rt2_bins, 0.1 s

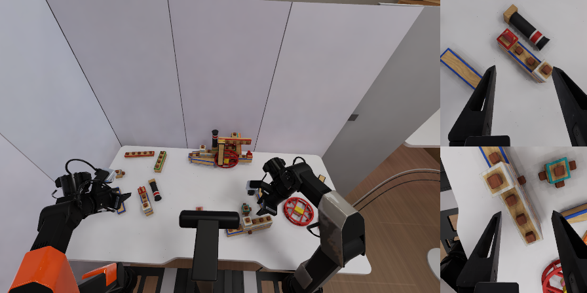R 221 -179 145, -1 35 -94, 97 -22 -9, 46. L 243 338 185, 69 -20 -70, -27 -96 0, 52. Camera -100 -13 808, 70 -1 -72, 3 -100 4

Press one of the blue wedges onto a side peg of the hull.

0 131 126 128 124 129 115 136 128 128 128 128 128 128 113
